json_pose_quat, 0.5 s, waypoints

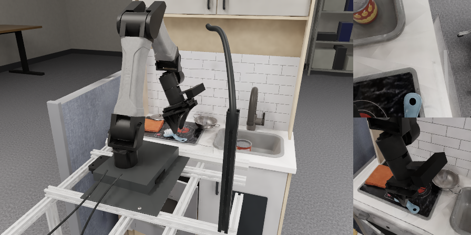R 319 -36 114, -8 -43 -90, -98 18 0, 42. Camera -578 -332 554, 87 29 -39, 32 -95 0
{"arm": {"position": [0.319, -0.036, 0.114], "rotation": [0.169, 0.624, -0.750, 0.143], "gripper": 0.042}}

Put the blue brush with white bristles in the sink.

{"arm": {"position": [0.324, -0.036, 0.085], "rotation": [0.170, 0.625, -0.749, 0.143]}}
